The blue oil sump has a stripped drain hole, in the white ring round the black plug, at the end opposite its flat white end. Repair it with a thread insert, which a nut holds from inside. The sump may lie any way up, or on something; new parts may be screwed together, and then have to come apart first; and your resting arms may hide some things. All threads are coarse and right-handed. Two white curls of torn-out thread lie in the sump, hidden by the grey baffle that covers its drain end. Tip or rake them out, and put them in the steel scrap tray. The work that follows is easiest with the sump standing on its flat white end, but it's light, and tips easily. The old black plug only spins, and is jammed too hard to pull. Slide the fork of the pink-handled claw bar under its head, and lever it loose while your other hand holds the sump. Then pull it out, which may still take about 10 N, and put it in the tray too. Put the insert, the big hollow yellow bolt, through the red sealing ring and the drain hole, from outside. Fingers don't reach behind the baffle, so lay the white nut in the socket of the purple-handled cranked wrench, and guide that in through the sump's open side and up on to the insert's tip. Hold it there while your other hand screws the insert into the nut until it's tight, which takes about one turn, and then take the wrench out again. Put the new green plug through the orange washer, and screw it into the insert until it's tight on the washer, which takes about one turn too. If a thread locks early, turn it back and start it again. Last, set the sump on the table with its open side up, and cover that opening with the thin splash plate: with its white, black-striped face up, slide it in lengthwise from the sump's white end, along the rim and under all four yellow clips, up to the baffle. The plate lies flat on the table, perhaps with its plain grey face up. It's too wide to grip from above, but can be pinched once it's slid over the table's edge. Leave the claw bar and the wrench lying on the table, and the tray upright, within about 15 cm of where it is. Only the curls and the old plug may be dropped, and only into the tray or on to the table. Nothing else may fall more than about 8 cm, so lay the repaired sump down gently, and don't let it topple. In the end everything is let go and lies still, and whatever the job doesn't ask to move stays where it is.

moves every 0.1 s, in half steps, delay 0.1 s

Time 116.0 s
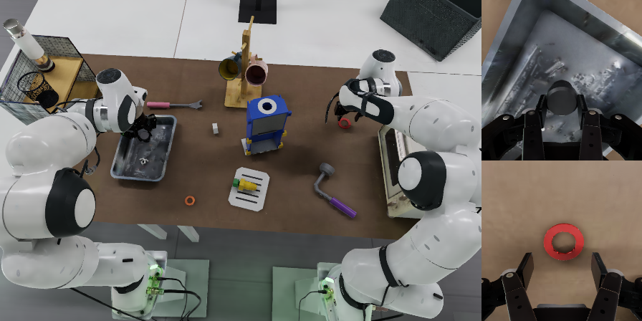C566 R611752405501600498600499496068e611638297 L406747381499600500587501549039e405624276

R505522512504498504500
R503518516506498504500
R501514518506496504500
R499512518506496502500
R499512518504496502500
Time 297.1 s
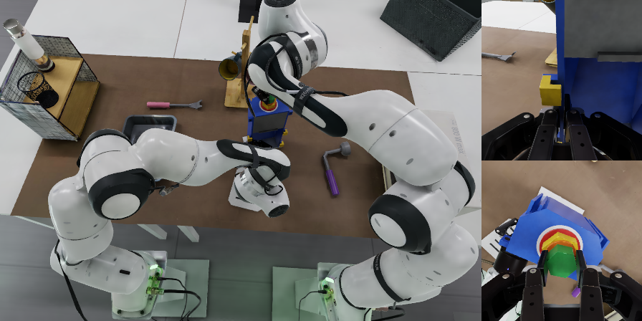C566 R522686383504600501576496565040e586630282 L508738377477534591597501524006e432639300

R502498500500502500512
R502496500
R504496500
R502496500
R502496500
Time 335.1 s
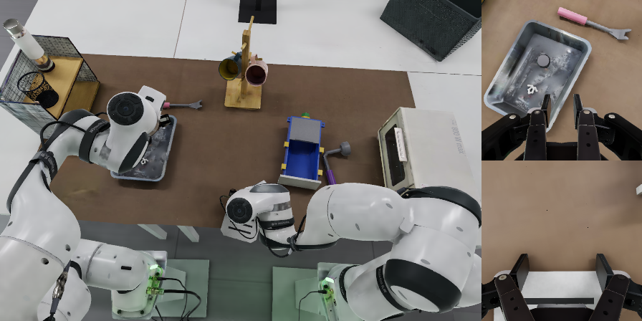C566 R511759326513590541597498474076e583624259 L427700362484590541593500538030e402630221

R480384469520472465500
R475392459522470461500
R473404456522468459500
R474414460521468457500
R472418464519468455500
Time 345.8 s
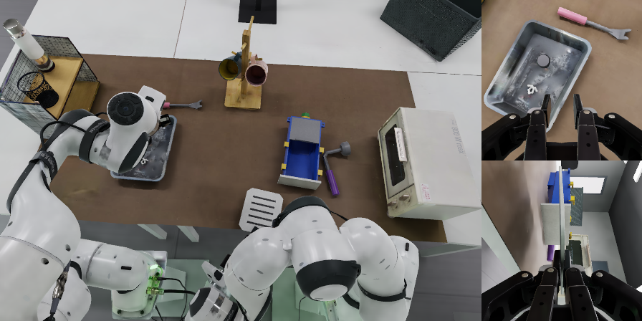C566 R518744292554503584500400504005e541649265 L427700362484590541593500538030e402630221

R616444527498494502495
R614446527498494502495
R614446527498494504495
R608448526498496502495
R598450524498496502495
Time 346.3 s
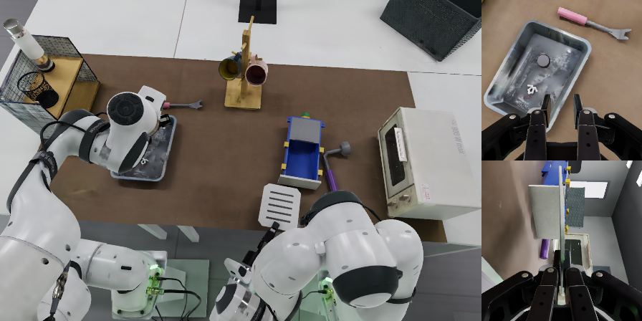C566 R535739295551506586501400506005e554637262 L427700362484590541593499538030e402630221

R586452523
R561460518
R549470523
R540482526
R538490528
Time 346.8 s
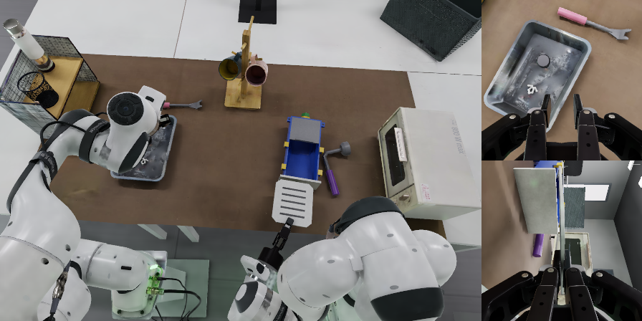C566 R544735298549507587503400506005e565630257 L427700362484590541593499538030e402630221

R534492528
R528492528498500496495
R524490529
R522488531
R520488533
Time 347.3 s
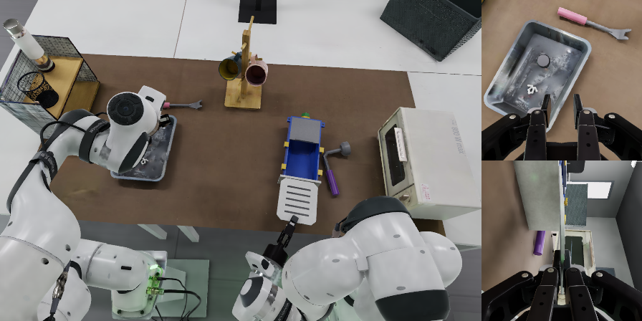C566 R547737300551508586503400508005e566629257 L427700362484590541593499538030e402630221

R516486529
R512486525
R509486523
R509486523
R509486523
R509486523
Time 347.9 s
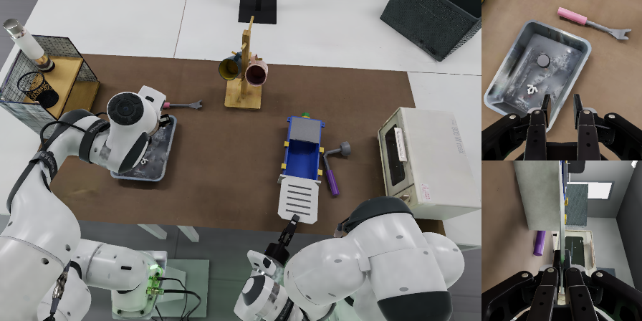C566 R548737300550508586502400508005e568628256 L427700362484590541593499538030e402630221

R509486523
R509486517
R505490512
R500496500
R496500492
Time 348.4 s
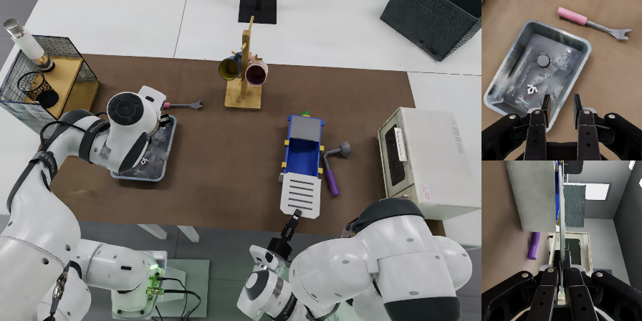C566 R550735305550506586501400507005e570627255 L427700362484590541593499538030e402630221

R495502490
R495504490
R495502490
R497502490
R498502492
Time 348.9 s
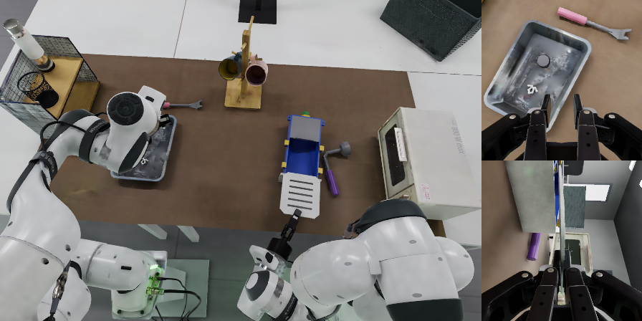C566 R549735304549507587501400507005e571627255 L427700362484590541593499538030e402630221

R500502494
R502502496
R502502496
R502502496
R504506500
R504510506502502500495
R505514510504504500495
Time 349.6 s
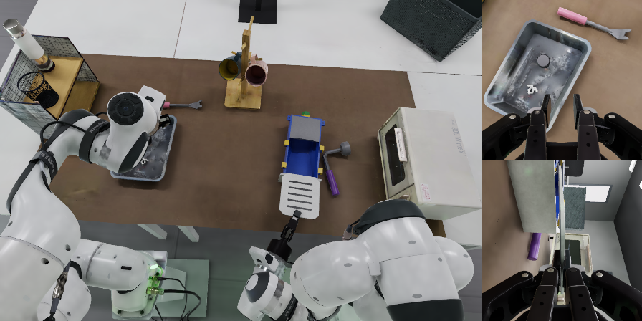C566 R549735303549507587501400508005e570627255 L427700362484590541593499538030e402630221

R505516514504504502495
R503512516506504502495
R501512518506502502495
R501512520506502500495
R499512520
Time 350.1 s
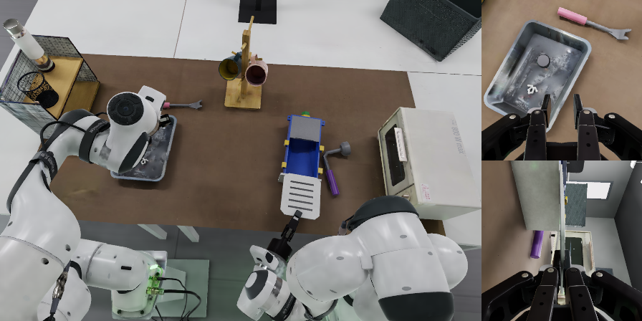C566 R551737304551507586501400507005e568628257 L427700362484590541593499538030e402630221

R497508518
R497506516
R495504514
R495504514
R495504514
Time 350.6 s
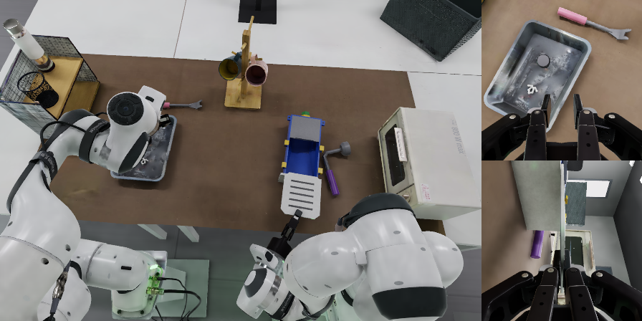C566 R551738305551506586501400507005e566629258 L427700362484590541593499538030e402630221

R497504512
R498502508
R498500504
hold
hold
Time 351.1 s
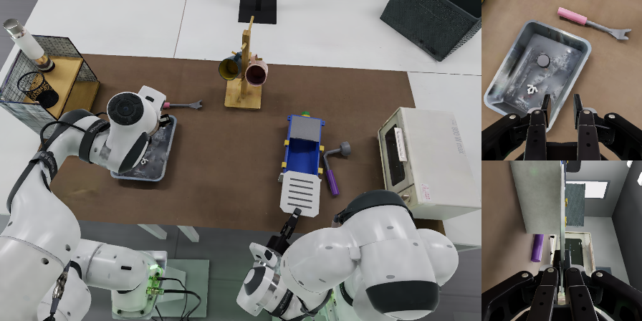C566 R550739306551505586501400505005e565630260 L427700362484590541593499538030e402630221

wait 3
R500498508
R501498514
R503500522500498502495
R504500528
R506502532
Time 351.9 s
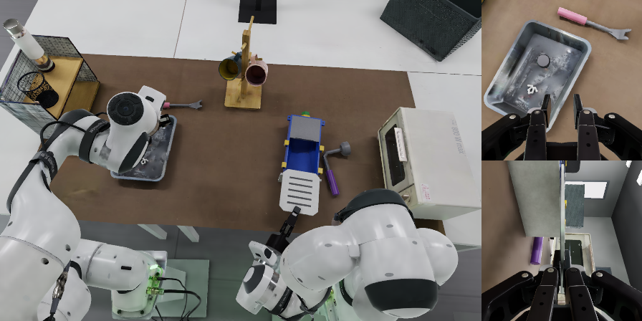C566 R550738309551504586501400504005e565630261 L427700362484590541593499538030e402630221

R508504534500500502495
R510508535502500502495
R510510539
R513512547502498500495
R515512551502500500495
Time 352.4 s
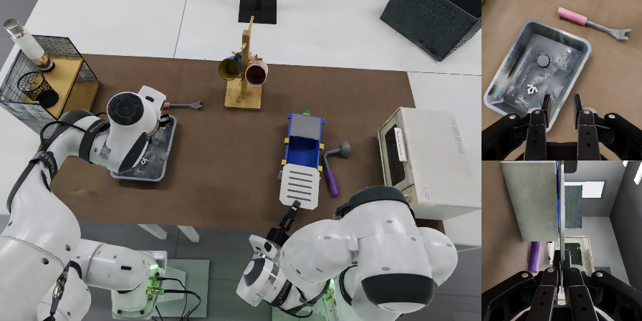C566 R550738314551502586501400502005e565630263 L427700362484590541593499538030e402630221

R515512553
R517512549502500500495
R515510543
R512510529
R510508525
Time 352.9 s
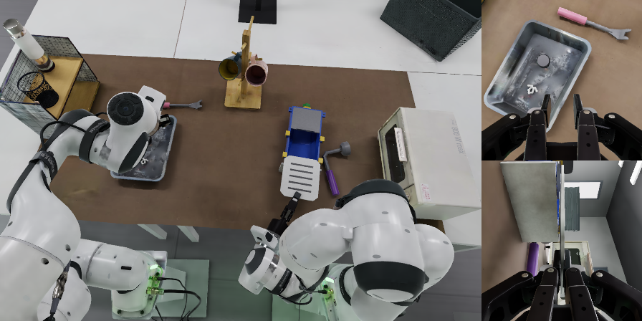C566 R552739322551500586501400499005e564631266 L427700362484590541593499538030e402630221

R509508523
R510508525
R510508527
R510508529
R509510523
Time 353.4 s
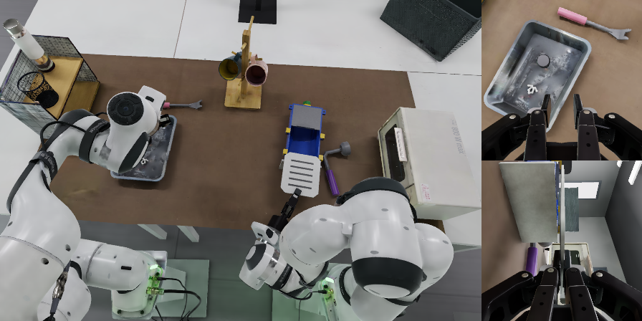C566 R552739325550499586501400498005e565632268 L427700362484590541593499538030e402630221

R509510517
R509510509
R508510506
R506510504
R504510502
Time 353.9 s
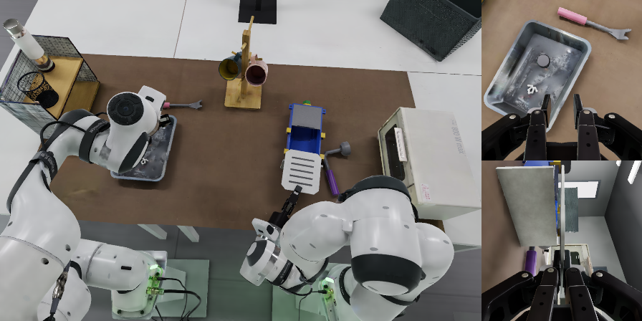C566 R553739327551499586501400498005e565632268 L427700362484590541593499538030e402630221

R504510502
R504510500
R504506500
R502502500
hold
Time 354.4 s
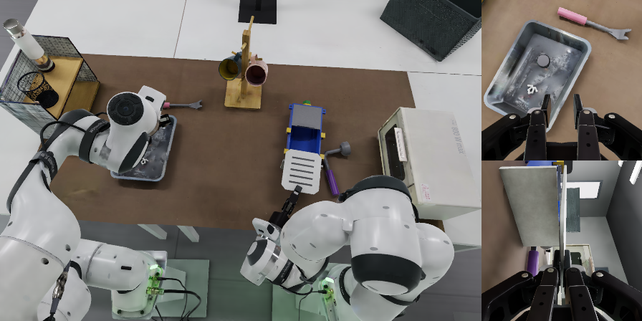C566 R553740327551500586501400499005e565632268 L427700362484590541593499538030e402630221

hold
R502504500
R502504500
R502504500
R500506500
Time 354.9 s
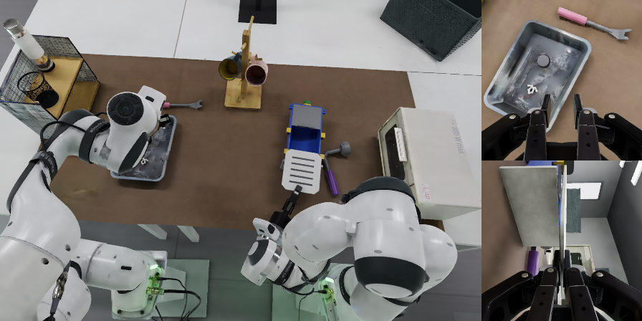C566 R553739327550501586501400500005e567630267 L427700362484590541593499538030e402630221

R500506500
R502496498
R504490496
R505482488496498502495
R505478480
R502476468494498502495
R500478460494500502495
R499480458
R500486460496502502495
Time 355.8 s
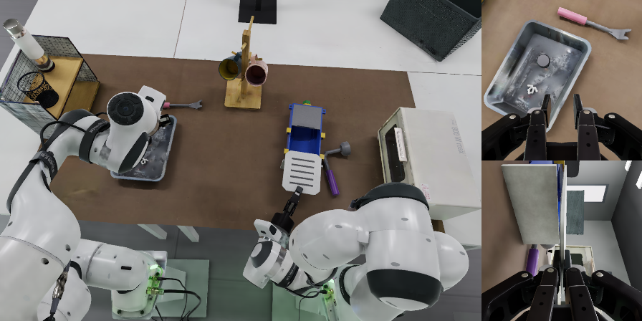C566 R553738325549505587502400504006e570628263 L427700362484590541593499538030e402630221

R500490464496502500495
R500492466
R500486474502502500495
R501490476
R501494480
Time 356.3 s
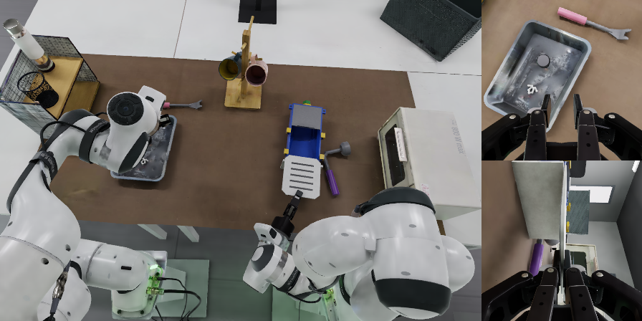C566 R553739322549508587502400508006e571627260 L427700362484590541593499538030e402630221

R501498480
R501498480
R501498480
R501498480
R501498480
R501498482
R501498486
R499498490
hold
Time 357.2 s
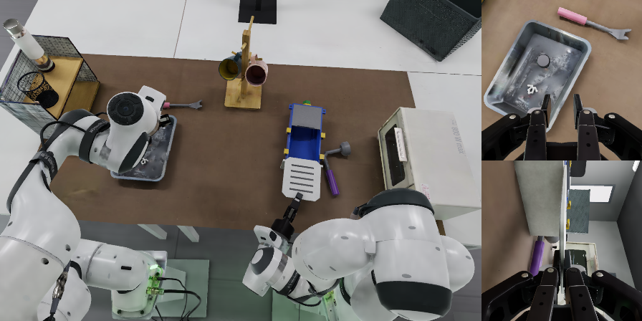C566 R553739320549508587503400508006e571627260 L427700362484590541593499538030e402630221

hold
R500498504
R500498504
R500496504
R500496504
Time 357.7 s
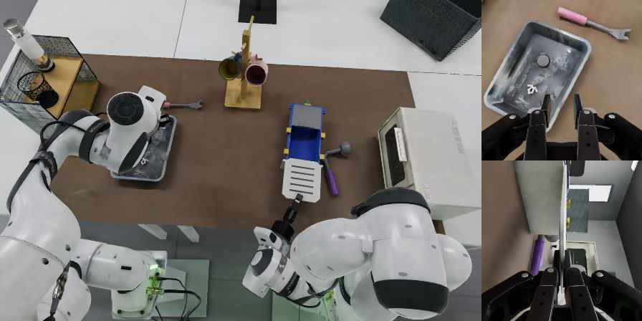C566 R553739319549507587503400507006e570628261 L427700362484590541593499538030e402630221

R500496504
R500496504
R500496506
R500496504
R503498512
R503498518
R503498524
R500498528
R496498532
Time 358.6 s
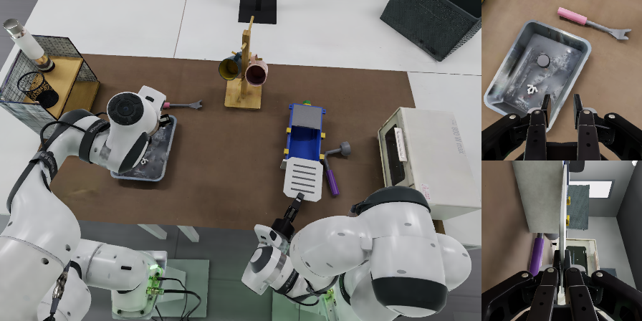C566 R555739321552507585503400507005e570628261 L427700362484590541593499538030e402630221

R494498534500494500495
R492498535498492500495
R492500533498492500495
R490500527498492498495
R490498527498492498495
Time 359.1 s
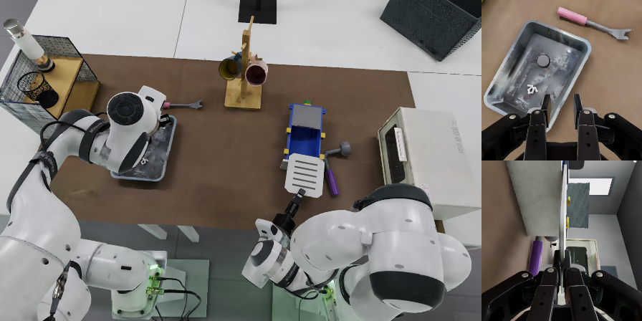C566 R556739325553507585504400506005e571628263 L427700362484590541593499538030e402630221

R490498529498492498495
R492498529498492498495
R493498524498492498495
R493498520498492498495
R493498518498494498495
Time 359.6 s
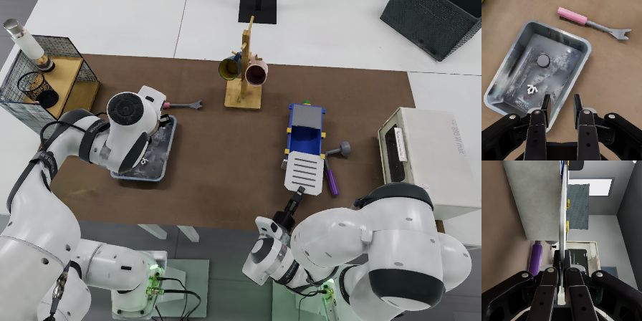C566 R555739326552507585504400506005e571628263 L427700362484590541593499538030e402630221

R493498516498494498495
R493498516498494498495
R493498514498494498495
R495498510498494498495
R498498504
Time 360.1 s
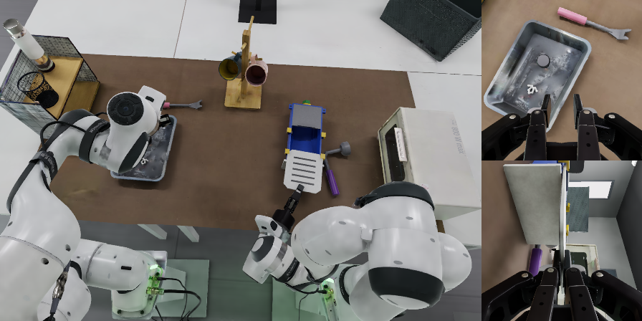C566 R555739329551507586503400506005e571628264 L427700362484590541593499538030e402630221

R498498498
R500498494
R500498494
R500498494
R498498494
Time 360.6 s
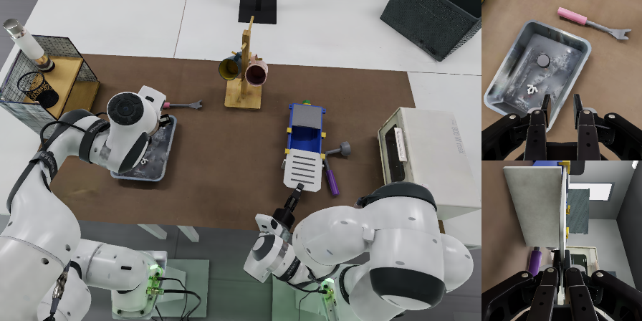C566 R555739329550508586503400507005e572627263 L427700362484590541593499538030e402630221

R498498494
R498500496
R498500496
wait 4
R504500508
R509502515504500500495
R512504525
R516506533506498502495
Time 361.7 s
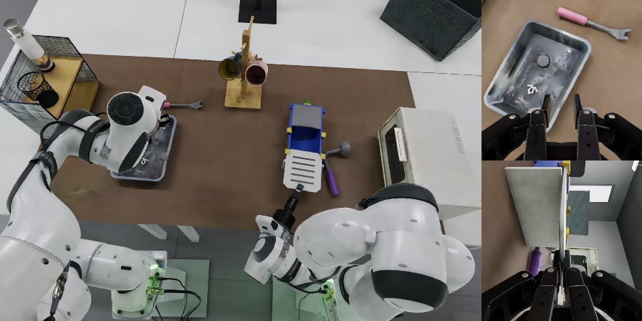C566 R555739329549507587502400507005e572627263 L427700362484590541593499538030e402630221

R517506543506498502495
R517508547506498502495
R515510549506500502495
R515510545506502504495
R513510543504502504495
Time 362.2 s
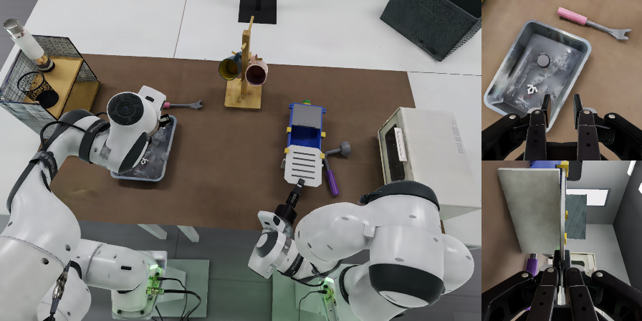C566 R556739334547505588501400505005e572628264 L427700362484590541593499538030e402630221

R512508537504504504495
R510508535504504504495
R508508536504504504495
R508508540504504504495
R509508542504504504495
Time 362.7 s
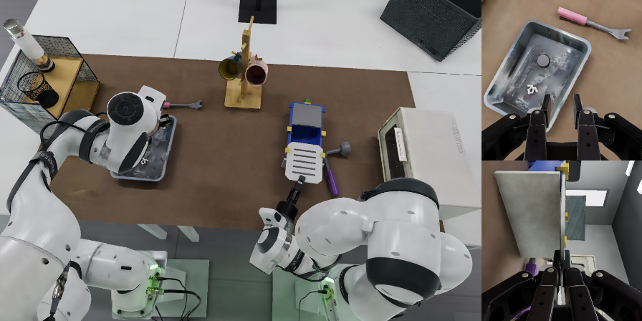C566 R557740337547504588501400505005e572628266 L427700362484590541593499538030e402630221

R508508538504504504495
R508506532504504504495
R506506526504504504495
R505506524504504504495
R505506522502504504495
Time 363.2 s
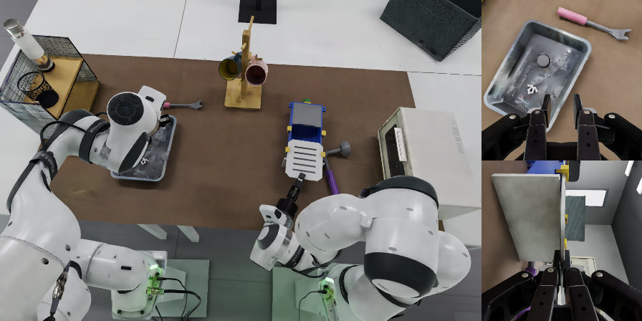C566 R557740339547504588501400504005e572628268 L427700362484590541593499538030e402630221

R505506522502504504495
R505506518
R505506512
R504504504
R502504498
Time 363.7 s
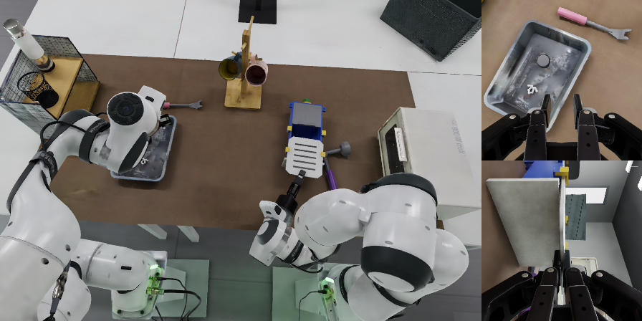C566 R558740343548504588503400503005e572629269 L427700362484590541593499538030e402630221

R502502494
R502502494
R502502494
R502502494500500500514
R502500494500500500513
R502500494500500500512
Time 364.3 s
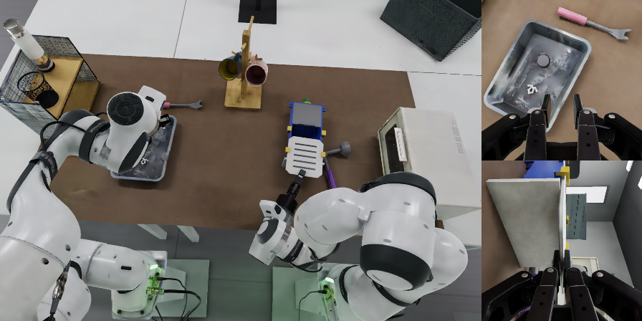C566 R558741343548504587503400503016e571629270 L427700362484590541593499538030e402630221

R500498494
R500494496
R500494496
R500494496
R500494496
R500494496
R500494498
R502494498
R493494484
R486494473
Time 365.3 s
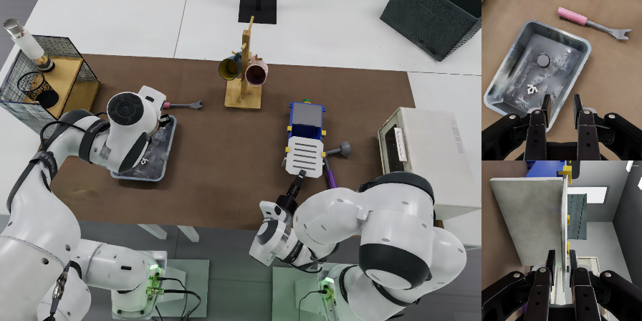C566 R558741342548504587503400503018e571629270 L427700362484590541593499538030e402630221

R480494465
R482496473
R487496477494498502500
R491498483488500507500
R493498484485500509500
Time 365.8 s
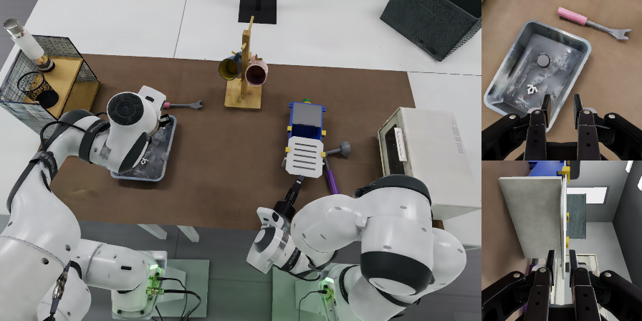C566 R555740336548505588504400504018e571629267 L427700362484590541593499538030e402630221

R493498488484500507500
R498498492475498510500
R502500494465498514500
R506498496459498519500
R510490497459498519500
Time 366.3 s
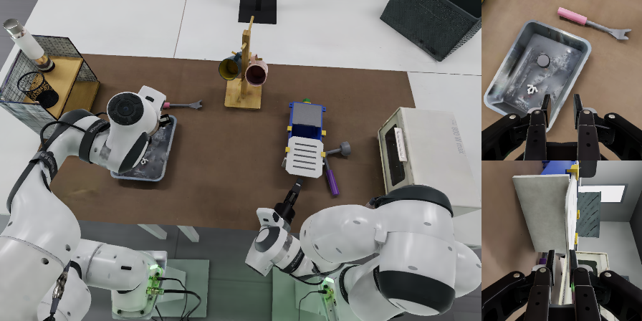C566 R554742333548521585511402518018e579625258 L427700362484590541593499538030e402630221

R510486499461496518500
R510488499465496516500
R508490502475496512500
R506494504484496507500
R504500504490496503500
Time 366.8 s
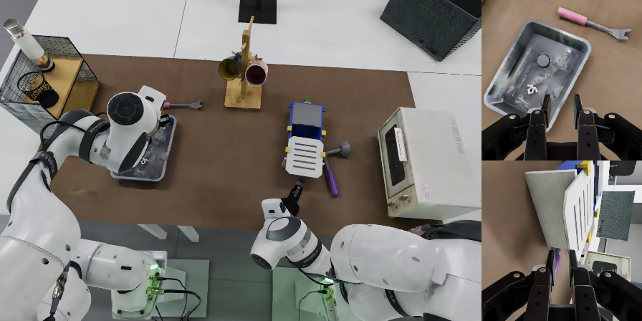C566 R555739332545539581520408533018e591621244 L427700362484590541593499538030e402630221

R502506504492496500500
R502508506492498498500
R500508506492498498500
R498506508492498500500
R498502506
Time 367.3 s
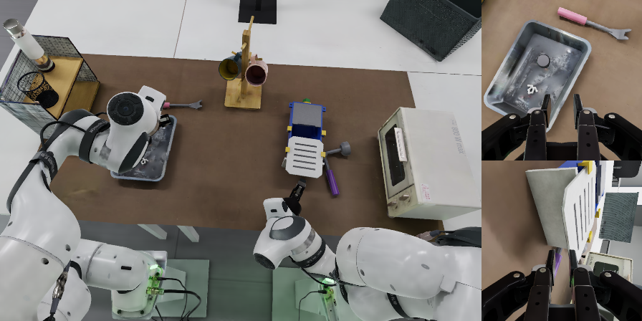C566 R556740332544541580520409536018e593621241 L427700362484590541593499538030e402630221

R498498504
R498496502
hold
hold
hold
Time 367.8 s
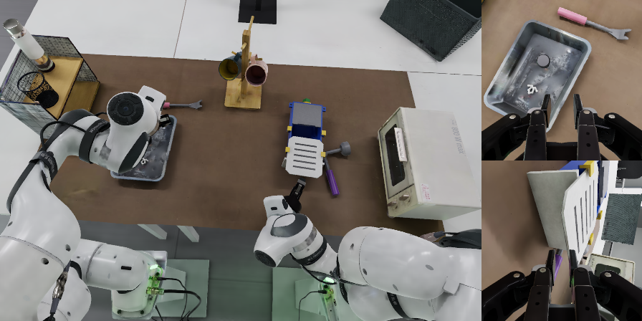C566 R556740333543542579520409537018e594621241 L427700362484590541593499538030e402630221

hold
R500502500502500500482
R500502500502500500482
R500502500502500500485
hold
hold
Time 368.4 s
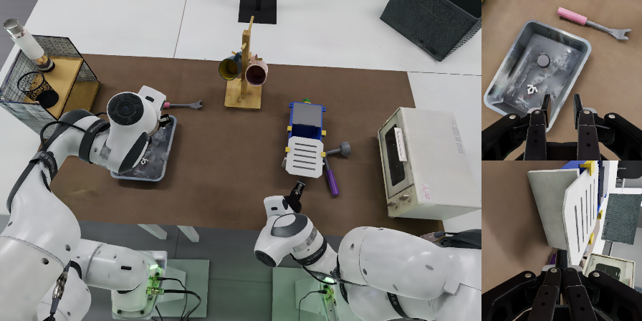C566 R556740333543542579520409537000e594621241 L427700362484590541593499538030e402630221

hold
hold
hold
hold
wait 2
R501500512
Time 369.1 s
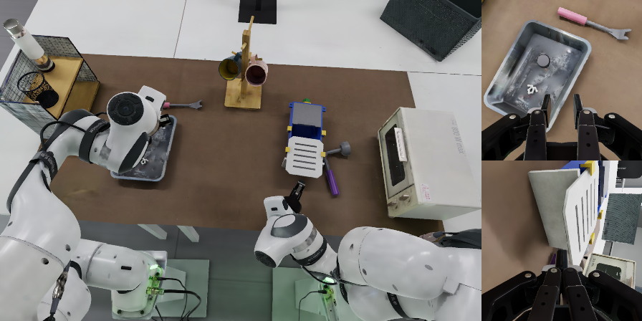C566 R556740333543542580521409537000e594621241 L427700362484590541593499538030e402630221

R501500522
R504500530
R504500538
R503500542
R501500544
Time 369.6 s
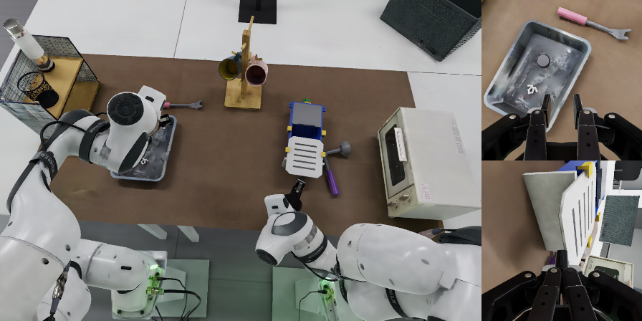C566 R557740336543541581519409536000e593621243 L427700362484590541593499538030e402630221

R501500544
R499502544
R499504544
R499506544494502502500
R499506546494502502500
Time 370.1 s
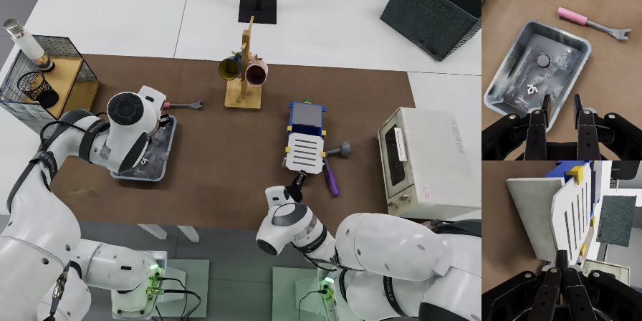C566 R558739343544539581519408534000e591621246 L427700362484590541593499538030e402630221

R499508548494502502500
R499508546494500502500
R499508542494500502500
R498508536494500502500
R498508534494500502500
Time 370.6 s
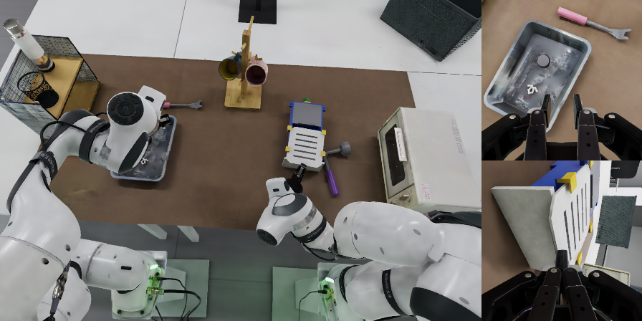C566 R558739349544539581520408534000e590621250 L427700362484590541593499538030e402630221

R498510530494500502500
R500510526494500502500
R497512510492500502500
R496514494492500502500
R495514484492500502500
